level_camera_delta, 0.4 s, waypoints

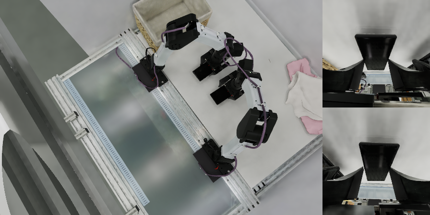R 360 1002 256, 8 99 9, 59 2 -81, 75. L 262 1005 392, 1 100 -1, 59 -2 -81, 74. Camera 1043, 0 99 16, 100 0 0

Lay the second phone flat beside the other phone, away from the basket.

R501533494493501503459 L497531500500501503458
